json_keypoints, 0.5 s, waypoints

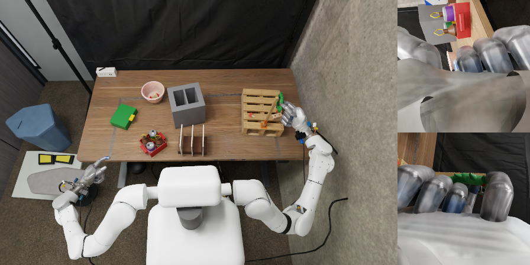R 463 -461 372, 47 83 30, -71 15 68, 14, tips -45 -157 216, -46 -193 218, -19 -163 137, 2 -167 131, 22 -172 125. L 272 461 130, 23 -97 7, 75 13 -65, 91, tips -53 115 214, -58 226 214, -11 152 136, 10 155 132, 31 158 127. Camera -188 -30 1350, 46 -1 -89, -4 -100 -1
{"right": {"points": [406.6, -560.4, 335.7, 474.7, -463.3, 360.6, 450.7, -458.3, 383.6], "thumb": [-44.7, -157.5, 215.5], "index": [-46.4, -193.2, 218.2], "middle": [-18.6, -163.2, 136.6], "ring": [1.5, -167.2, 131.1], "little": [21.8, -171.6, 125.3]}, "left": {"points": [244.8, 577.4, 122.4, 314.2, 468.3, 94.0, 230.8, 453.4, 166.4], "thumb": [-53.5, 115.2, 213.7], "index": [-58.2, 225.7, 214.4], "middle": [-10.7, 152.1, 136.5], "ring": [9.7, 154.9, 131.7], "little": [30.7, 157.8, 126.5]}}

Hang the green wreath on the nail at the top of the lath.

{"right": {"points": [408.0, -559.9, 336.7, 471.2, -461.7, 366.0, 456.9, -458.6, 379.6], "thumb": [-44.9, -157.1, 215.7], "index": [-46.5, -193.3, 218.2], "ring": [1.5, -167.3, 130.9]}, "left": {"points": [245.0, 577.3, 122.7, 314.4, 468.2, 94.2, 230.7, 453.3, 166.8], "thumb": [-53.9, 115.8, 213.8], "index": [-58.1, 225.5, 214.5], "ring": [9.7, 154.9, 131.6]}}
